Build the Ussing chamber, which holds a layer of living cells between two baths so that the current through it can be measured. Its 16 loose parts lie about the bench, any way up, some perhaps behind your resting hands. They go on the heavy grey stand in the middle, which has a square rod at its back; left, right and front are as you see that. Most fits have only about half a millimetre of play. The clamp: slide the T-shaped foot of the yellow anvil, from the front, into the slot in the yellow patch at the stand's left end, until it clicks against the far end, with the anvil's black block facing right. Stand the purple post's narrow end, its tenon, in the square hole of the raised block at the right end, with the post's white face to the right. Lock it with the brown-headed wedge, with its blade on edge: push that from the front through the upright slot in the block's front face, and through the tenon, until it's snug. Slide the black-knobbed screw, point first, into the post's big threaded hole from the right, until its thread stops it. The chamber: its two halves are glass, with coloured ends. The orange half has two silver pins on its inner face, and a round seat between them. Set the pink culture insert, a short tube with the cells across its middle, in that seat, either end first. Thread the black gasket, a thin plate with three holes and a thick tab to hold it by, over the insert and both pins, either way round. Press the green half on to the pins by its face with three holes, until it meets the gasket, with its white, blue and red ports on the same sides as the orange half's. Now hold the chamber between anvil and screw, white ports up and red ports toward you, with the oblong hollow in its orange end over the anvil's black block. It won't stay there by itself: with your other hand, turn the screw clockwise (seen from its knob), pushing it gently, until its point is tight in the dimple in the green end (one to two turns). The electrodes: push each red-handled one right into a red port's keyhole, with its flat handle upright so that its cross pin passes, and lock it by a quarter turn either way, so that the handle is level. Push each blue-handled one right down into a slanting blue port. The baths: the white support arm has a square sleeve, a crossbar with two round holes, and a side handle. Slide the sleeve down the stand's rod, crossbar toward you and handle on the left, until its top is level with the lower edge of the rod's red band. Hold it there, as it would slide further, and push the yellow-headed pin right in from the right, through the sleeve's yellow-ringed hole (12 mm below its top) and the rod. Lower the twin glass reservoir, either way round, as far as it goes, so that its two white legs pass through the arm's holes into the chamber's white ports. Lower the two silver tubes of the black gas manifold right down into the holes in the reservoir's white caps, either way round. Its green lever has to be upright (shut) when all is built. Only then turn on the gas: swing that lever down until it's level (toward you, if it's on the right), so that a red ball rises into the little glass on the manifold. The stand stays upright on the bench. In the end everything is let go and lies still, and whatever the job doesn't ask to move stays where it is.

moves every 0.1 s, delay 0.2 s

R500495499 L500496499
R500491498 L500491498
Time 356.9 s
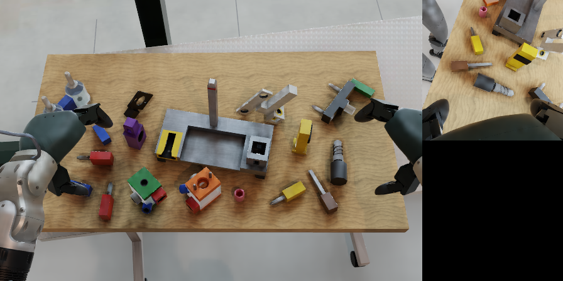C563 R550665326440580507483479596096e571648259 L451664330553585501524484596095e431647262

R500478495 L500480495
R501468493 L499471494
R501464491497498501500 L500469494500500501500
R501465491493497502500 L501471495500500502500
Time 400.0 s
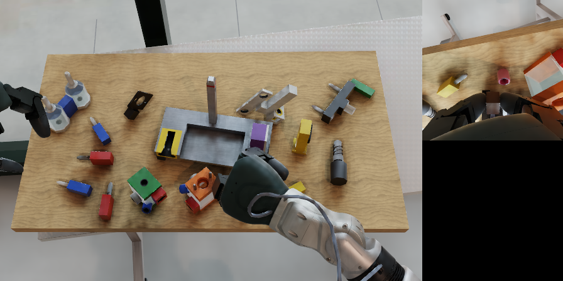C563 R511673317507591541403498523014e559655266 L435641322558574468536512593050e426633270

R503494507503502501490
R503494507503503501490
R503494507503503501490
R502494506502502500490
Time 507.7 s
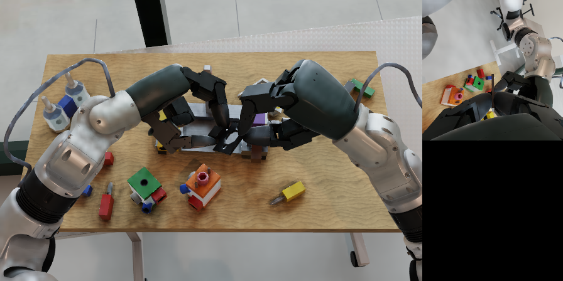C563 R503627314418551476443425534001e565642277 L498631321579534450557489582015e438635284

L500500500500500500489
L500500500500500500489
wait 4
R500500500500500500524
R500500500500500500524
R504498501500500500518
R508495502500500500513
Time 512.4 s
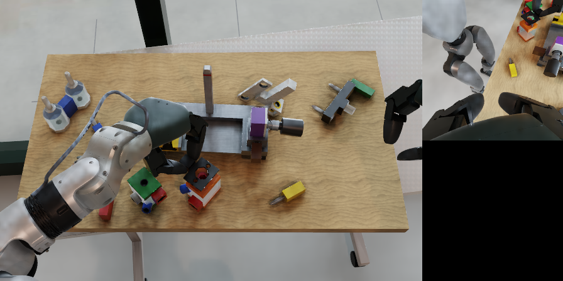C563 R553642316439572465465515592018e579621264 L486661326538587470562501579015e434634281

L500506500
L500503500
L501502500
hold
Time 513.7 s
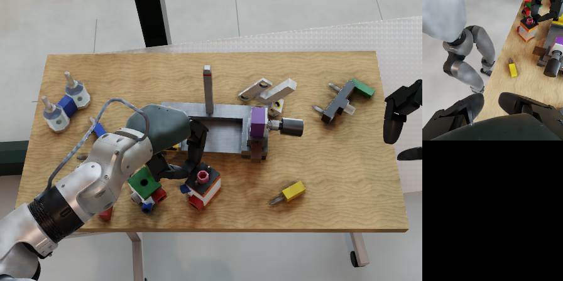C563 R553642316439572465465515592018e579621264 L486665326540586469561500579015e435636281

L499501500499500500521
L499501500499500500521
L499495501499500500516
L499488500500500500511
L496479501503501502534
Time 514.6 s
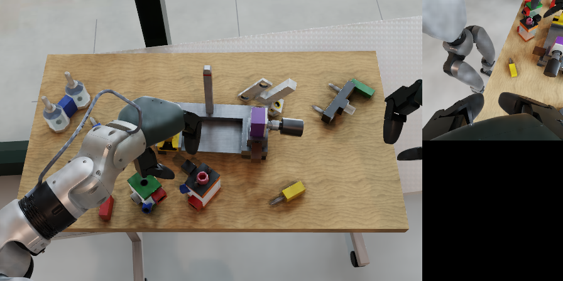C563 R553642316439572465465515592018e579621264 L483659326534590472562501579044e432632279

L471504483523509523508
L478512486520509520507
L487515491517509516506
L495514496510506509506
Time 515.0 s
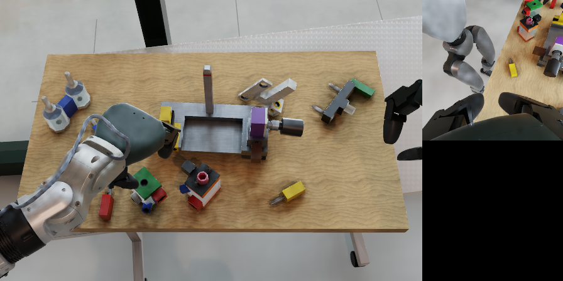C563 R553642316439572465465515592018e579621264 L471659320506600496569499572050e426627272

L498512498505503504505
L500507500502501501505
L500504500500500501505
L499502501500500501505
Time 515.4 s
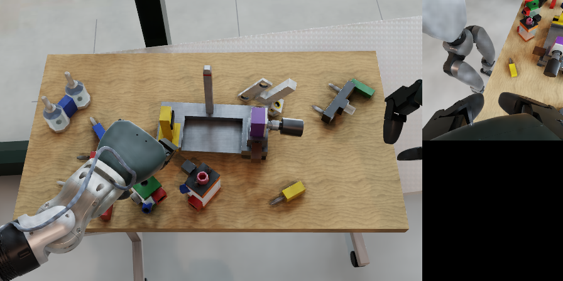C563 R553642316439572465465515592018e579621264 L471663319501600502572498569051e425627270

L499501500500500501505
hold
hold
hold
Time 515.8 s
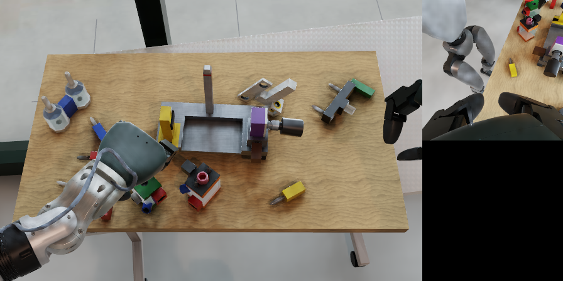C563 R553642316439572465465515592018e579621264 L471663319500600502572498569051e425628270

L501504499
L502508499
L501511499
L499513500
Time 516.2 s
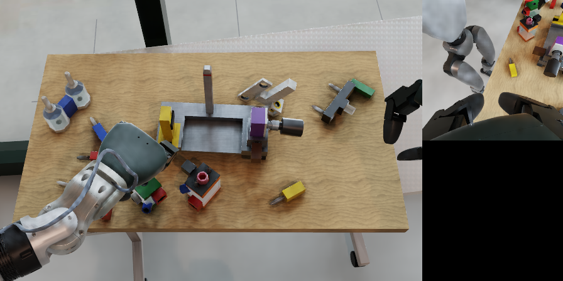C563 R553642316439572465465515592018e579621264 L471664319500600503572498569051e425628270

L499510500
L499506500
L500503500500500500488
L499502500500500500488
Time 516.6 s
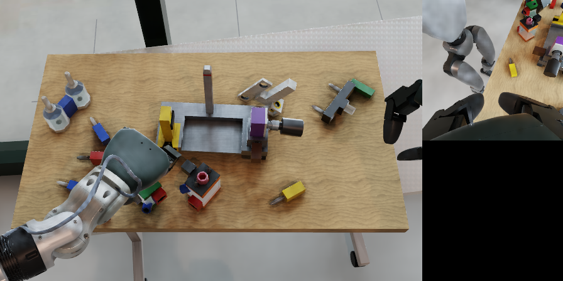C563 R553642316439572465465515592018e579621264 L471667319500600503572498569052e425630270

L499502500500500500492
hold
hold
hold
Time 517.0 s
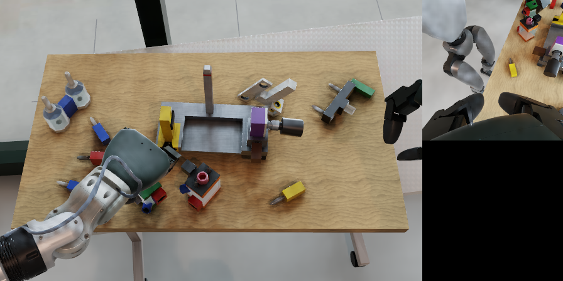C563 R553642316439572465465515592018e579621264 L471667319500600503572498569044e425630270

hold
hold
L500500500500500500460
L500500500500500500460
L500500500500500500472
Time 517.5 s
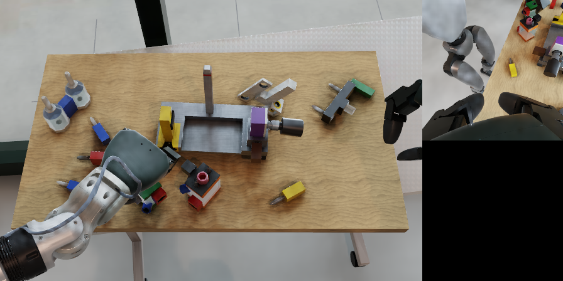C563 R553642316439572465465515592018e579621264 L471668319500600503572498569032e425630270

L500500500500500500471
L500500500500500500471
L500495500
L500491500
L501485499
L503480500
L503484500
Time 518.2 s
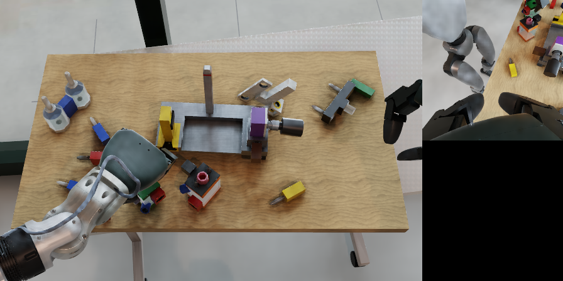C563 R553642316439572465465515592018e579621264 L470666319499600502572500569033e425629270

L503491501
L503495501
L502495501
L502496501
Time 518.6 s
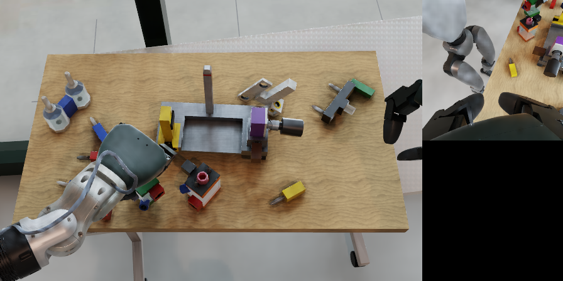C563 R553642316439572465465515592018e579621264 L470663319499600502572499569033e425628270

L503496501
L502497501
L502498501
hold
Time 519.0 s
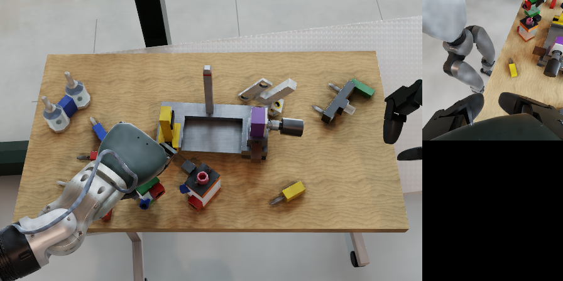C563 R553642316439572465465515592018e579621264 L471662319500600503572499569033e425628270

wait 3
L500497500500502500490
L500494500500504500490
L502488500500510500490
L504482500500515500490
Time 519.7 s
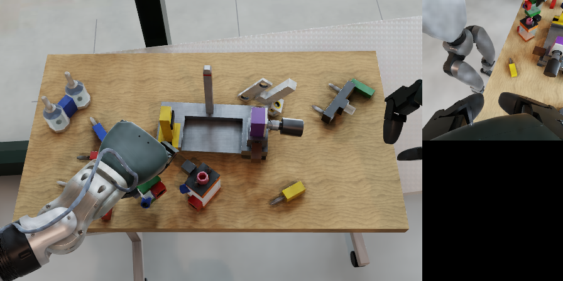C563 R553642316439572465465515592018e579621264 L471661319500600503574498567033e425626270

L507478501500520500490
L510477500499524500490
L511478500499525500490
L511480500498525500490
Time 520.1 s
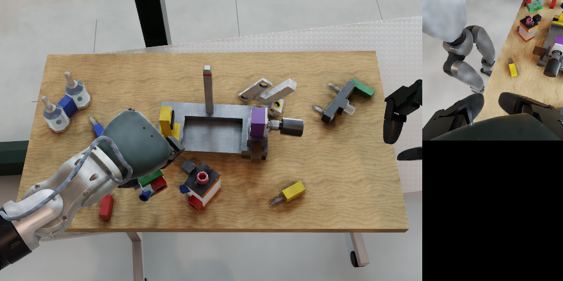C563 R553642316439572465465515592018e579621264 L475653319500600504587498548033e425623272

L512482499498525500490
L513483499498525500490
L512485500498525500490
L512486500498525500490
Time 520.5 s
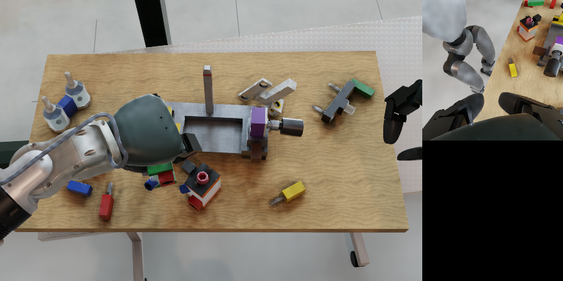C563 R553642316439572465465515592018e579621264 L481646319501600504598498518033e428620277

L511489500497524500490
L511491499497524500490
L511493500497524500490
L511495500498524500490
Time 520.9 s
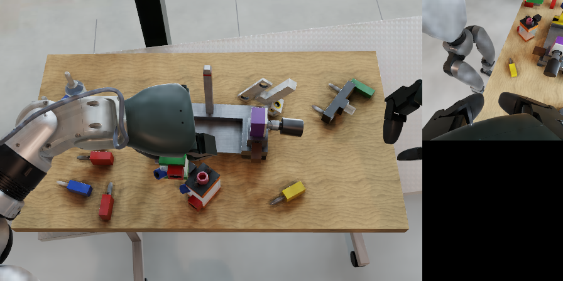C563 R553642316439572465465515592018e579621264 L487641318502600503598499483033e436619286

L510499500498524500490
L508504501499524501490
L506510502499523501490
L504514502499522500490
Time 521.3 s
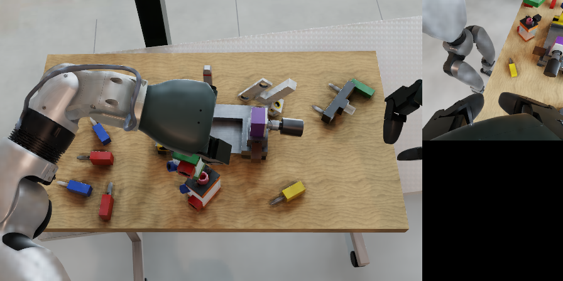C563 R553642316439572465465515592018e579621264 L493641317502600502588499453033e446618293

L499518501499515501490
L493522503500508504490
L496518500499504502490
L498511500
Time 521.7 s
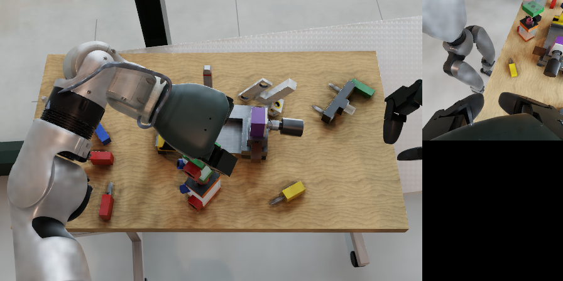C563 R553642316439572465465515592018e579621264 L493647318502600500579498438033e452617296

L500504500e497496499
Le498494499
L501501499
L502500498
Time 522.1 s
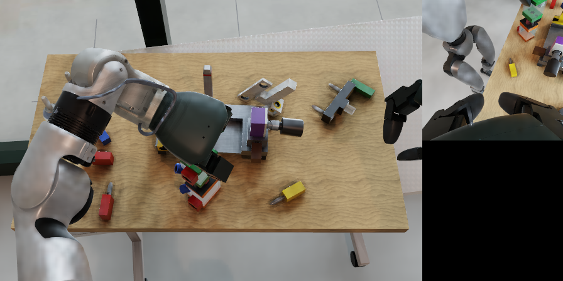C563 R553642316439572465465515592018e579621264 L493649318502600501578500438033e452618296

L501499498
L501499499
hold
hold
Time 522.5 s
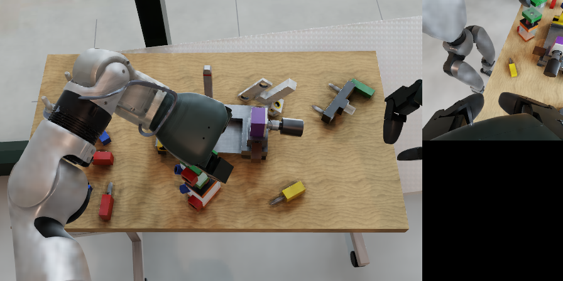C563 R553642316439572465465515592018e579621264 L493649318502600500578498437033e452617296

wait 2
L500501500
L501502500
L501503500
L501503499
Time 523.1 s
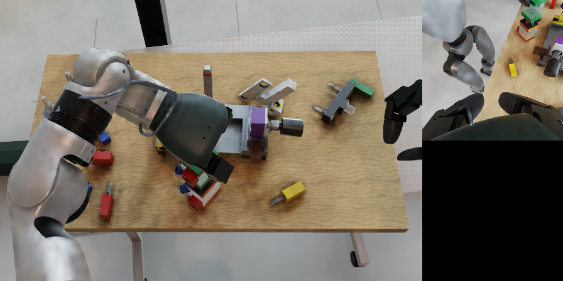C563 R553642316439572465465515592018e579621264 L493649318502600501578499437033e452617296

L500504499e497495499
L500505498e497494499
L501505498
L502504498
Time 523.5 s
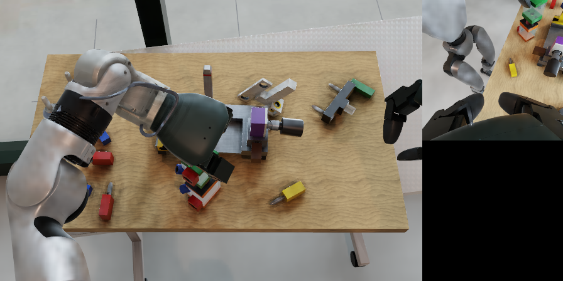C563 R553642316439572465465515592018e579621264 L493650318502600501578499438033e452617296

L500506499
L500508499
L500507499
L500507500e498497499
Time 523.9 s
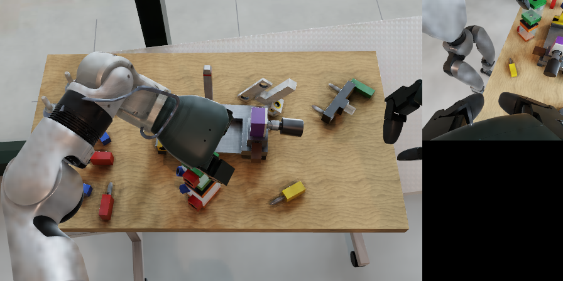C563 R553642316439572465465515592018e579621264 L493651318503600500578498437033e451616296

L500509500e498497499
L500507500
L499507499
L499504499
